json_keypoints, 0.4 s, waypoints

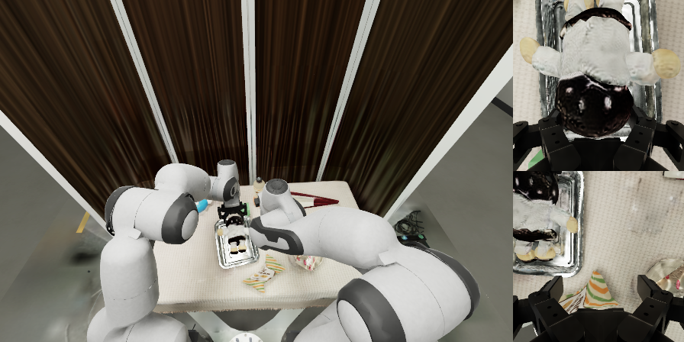R 384 -102 184, 10 3 -99, 29 -96 0, 85. L 501 59 74, -24 -4 -97, -17 98 0, 67. Camera -116 -49 1058, 70 0 -72, 0 -100 0
{"right": {"points": [372.1, -106.0, 303.3, 368.7, -52.1, 184.0, 399.0, -152.5, 183.9]}, "left": {"points": [530.4, 64.3, 190.1, 493.6, 102.0, 73.8, 508.8, 16.1, 73.9]}}

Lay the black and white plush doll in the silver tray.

{"right": {"points": [371.5, -106.0, 302.4, 367.5, -52.1, 183.1, 397.9, -152.6, 182.8]}, "left": {"points": [530.1, 68.1, 172.2, 495.6, 95.0, 55.8, 506.8, 31.0, 55.9]}}
